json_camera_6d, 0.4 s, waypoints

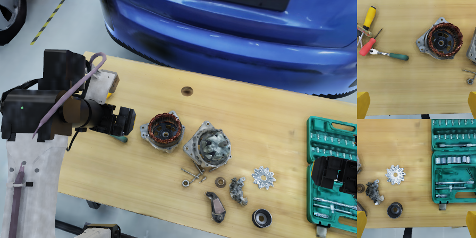R 361 122 513, 13 5 99, 97 21 -13, 94. L -172 -10 576, 13 1 99, 97 22 -13, 94. Camera 824, 0 -48 -88
{"right": {"position": [0.361, 0.122, 0.513], "rotation": [0.220, -0.975, 0.025, 0.968, 0.215, -0.134], "gripper": 0.094}, "left": {"position": [-0.172, -0.010, 0.576], "rotation": [0.220, -0.975, -0.016, 0.967, 0.220, -0.132], "gripper": 0.094}}

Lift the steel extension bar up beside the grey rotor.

{"right": {"position": [0.361, 0.122, 0.513], "rotation": [0.220, -0.975, 0.025, 0.968, 0.215, -0.134], "gripper": 0.094}, "left": {"position": [-0.191, -0.016, 0.593], "rotation": [0.220, -0.975, -0.016, 0.967, 0.220, -0.132], "gripper": 0.065}}
